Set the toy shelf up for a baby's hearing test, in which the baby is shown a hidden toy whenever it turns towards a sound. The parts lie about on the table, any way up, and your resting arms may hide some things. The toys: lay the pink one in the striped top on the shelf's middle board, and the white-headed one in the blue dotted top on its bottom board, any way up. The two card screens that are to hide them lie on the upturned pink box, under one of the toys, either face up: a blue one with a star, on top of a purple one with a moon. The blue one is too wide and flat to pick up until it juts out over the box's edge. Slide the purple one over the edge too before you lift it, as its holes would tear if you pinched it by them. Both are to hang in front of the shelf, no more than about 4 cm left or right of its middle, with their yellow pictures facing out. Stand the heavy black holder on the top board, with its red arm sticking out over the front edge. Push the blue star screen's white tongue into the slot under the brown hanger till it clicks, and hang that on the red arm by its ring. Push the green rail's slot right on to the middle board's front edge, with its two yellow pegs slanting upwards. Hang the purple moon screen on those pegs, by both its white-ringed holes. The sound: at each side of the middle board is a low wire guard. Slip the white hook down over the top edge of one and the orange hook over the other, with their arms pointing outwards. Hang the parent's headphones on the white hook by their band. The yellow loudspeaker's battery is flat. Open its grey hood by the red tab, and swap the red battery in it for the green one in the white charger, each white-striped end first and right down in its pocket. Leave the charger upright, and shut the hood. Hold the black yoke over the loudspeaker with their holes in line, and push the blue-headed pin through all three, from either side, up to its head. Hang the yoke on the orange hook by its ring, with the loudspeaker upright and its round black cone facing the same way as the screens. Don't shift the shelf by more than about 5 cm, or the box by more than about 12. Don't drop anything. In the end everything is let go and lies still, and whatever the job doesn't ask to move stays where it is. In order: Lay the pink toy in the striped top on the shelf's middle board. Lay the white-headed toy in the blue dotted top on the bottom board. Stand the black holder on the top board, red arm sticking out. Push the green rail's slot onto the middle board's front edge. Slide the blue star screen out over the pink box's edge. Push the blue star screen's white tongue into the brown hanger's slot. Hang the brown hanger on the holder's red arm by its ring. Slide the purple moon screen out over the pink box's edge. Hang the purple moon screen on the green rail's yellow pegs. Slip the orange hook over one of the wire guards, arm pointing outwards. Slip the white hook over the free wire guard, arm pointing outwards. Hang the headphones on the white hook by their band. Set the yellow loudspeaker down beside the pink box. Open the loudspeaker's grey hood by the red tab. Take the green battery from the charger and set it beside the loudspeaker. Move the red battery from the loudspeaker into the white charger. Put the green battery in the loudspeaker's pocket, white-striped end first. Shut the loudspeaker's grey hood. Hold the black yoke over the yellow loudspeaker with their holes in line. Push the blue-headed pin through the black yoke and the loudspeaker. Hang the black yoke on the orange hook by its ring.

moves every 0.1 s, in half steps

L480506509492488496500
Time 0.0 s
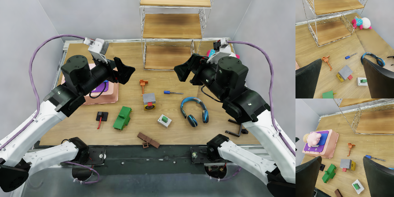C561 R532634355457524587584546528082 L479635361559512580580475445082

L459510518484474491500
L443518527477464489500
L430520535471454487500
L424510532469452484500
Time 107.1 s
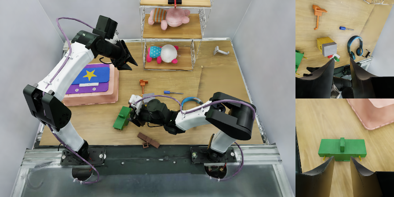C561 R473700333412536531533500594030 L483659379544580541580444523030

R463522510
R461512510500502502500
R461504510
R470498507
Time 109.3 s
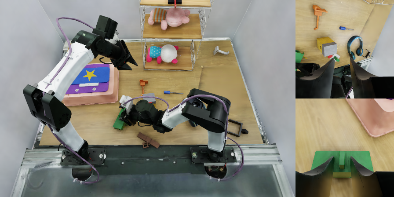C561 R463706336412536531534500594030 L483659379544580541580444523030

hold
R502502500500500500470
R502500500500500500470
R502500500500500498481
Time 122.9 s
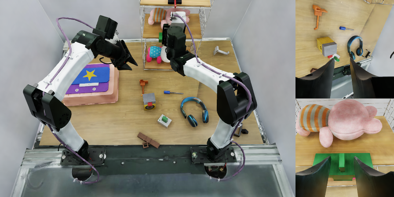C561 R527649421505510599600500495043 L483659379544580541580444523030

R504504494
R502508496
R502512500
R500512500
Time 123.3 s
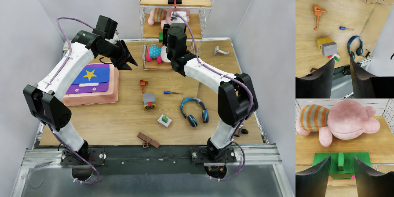C561 R527649420505511599600500495044 L483659379544580541580444523030

R500508500
R500504502
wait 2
R499492486 L472512507498502506500
R497484470 L445524513495504512500
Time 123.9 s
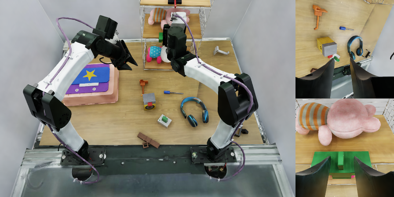C561 R527650420505512599600499495044 L482659379544580541580445523030

R500474456502500500500 L419534518493504516500
R497466442 L403532519493506518500
R495462436 L403522513493512518500
R495468438 L410512506495516516500
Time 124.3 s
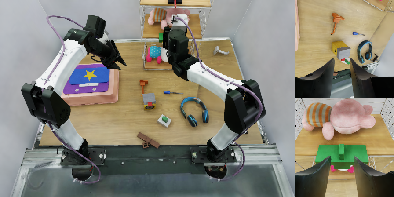C561 R526646412504510599600500496044 L468664383536585539584452526030

R495478444508494494500 L412500506497516514471
R494484450515488489500 L412494504499516514471
R494486454519484485500 L412492504499516514481
R484470461525480485500 L410494504497516514500
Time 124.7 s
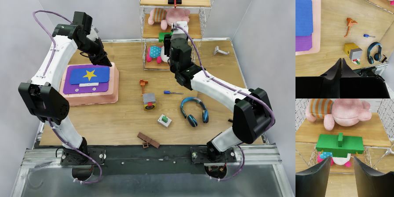C561 R527647403500508600600493500044 L454664386531587538588459523000

R474454467531474487500 L410496504495518514500
R471448471533472488500 L412498504495516512500
R471450473535472488500 L412498502495516512500
R467452474535470488500 L412498500495516514500
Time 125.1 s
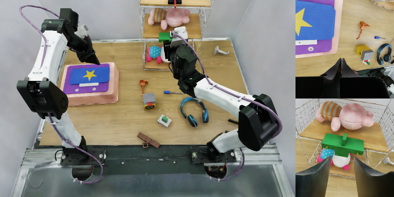C561 R526645398490499599598484510044 L440664388526589537591465521000

R465454476533470488500 L414496502495516514500
R463456478533470488500 L412498502495516514500
R463456482533470488500 L408502502493516514500
R465458482533470488500 L408506500493514516500
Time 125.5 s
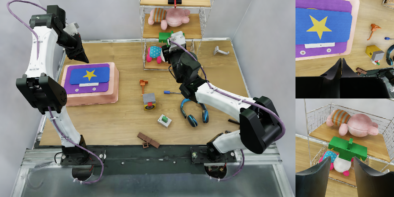C561 R522643395477490597595475520044 L426663391522591535594471518000

R463468488533470486500 L406510499493514516500
R460476490531470485500 L406514497493514518500
R458480494531470485500 L408514498493514518500
R460482496531470485500 L406520499493514520500
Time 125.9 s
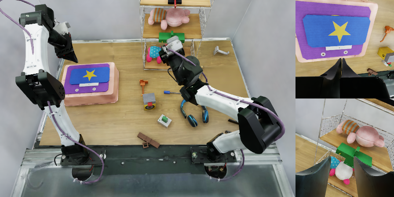C561 R517642393465483592590466528044 L414665393517593534596477515000

R462486500531470483500 L408526500493514520500
R464488498529472485500 L412530498493514520500
R460486498531470483500 L416542498493514522500
R458486498533470484500 L420550498495516524500
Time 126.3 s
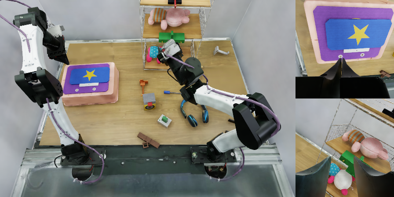C561 R513641392451475583582454535044 L400670394509595530599487511000

R460490500531472485500 L432550501497514524500
R462494502529472485500 L448570505497514522500
R462492502529474487500 L457572512501512522500
R464488502531474487500 L465576516503512520500
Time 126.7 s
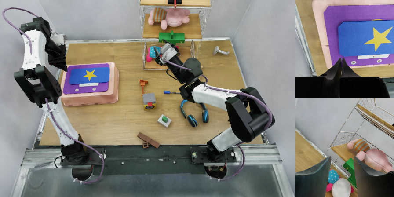C561 R509642393440472575574446539044 L394682393504597524600495507000

R470486501526478491500 L471544517509510518500
R464488504531474487500 L479506519513508515500
R458490508537470486500 L485482517515506511500
R447498513541466482500 L491472512514504509500
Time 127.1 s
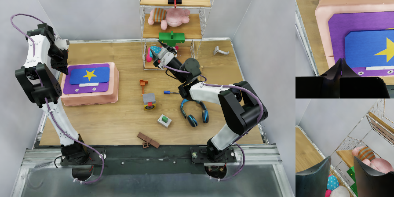C561 R504645393428470563564435542044 L391691395499597523600500504000

R441506515543462480500 L496472504510504504500
R439510511545460480500 L498474498508504504500
R441510509549460480500 L498476496506504502500
R441520509549460478500 L500478496506504502500
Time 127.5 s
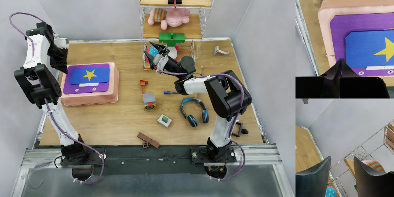C561 R495652396415471544548423541044 L391689395498596526600501503000

R443532509547460478500 L500484498
R443542509547460478500 L500496498
R445554509545460476500 L500506498
R447564509543460476500 L500510498
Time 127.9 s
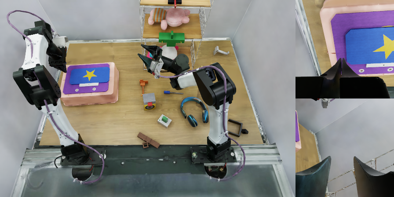C561 R487660398406475522532411533044 L391687395497596528600502502000

R451572510541462476500 L500508500
R466556506533472484500 L498506502
R466564504529472483500 L498504502
R466570502529472483500 L498504502
